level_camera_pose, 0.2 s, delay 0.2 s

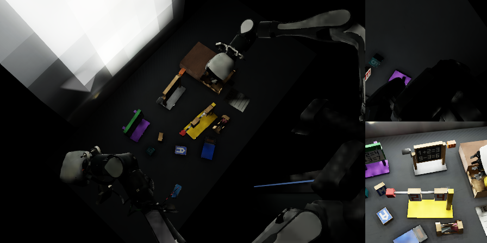R 151 979 506, 23 94 -25, -74 0 -67, 30, tips -48 -100 66, -48 -44 71, -30 -74 2, -42 -74 -12, -52 -71 -29. L -295 805 88, -1 98 20, -100 0 -8, 58, tips 8 -111 80, 9 -28 81, 18 -73 14, 36 -72 6, 55 -70 -2. Camera 1011, 0 96 29, 100 0 0
R538745376523594475426500433030t500500500i500500500m500500500r500500500l500500500 L426701272499598520400500492058t500500500i500500500m500500500r500500500l500500500

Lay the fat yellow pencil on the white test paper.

R538748376523594475426500433037 L426701272499598520400500492064
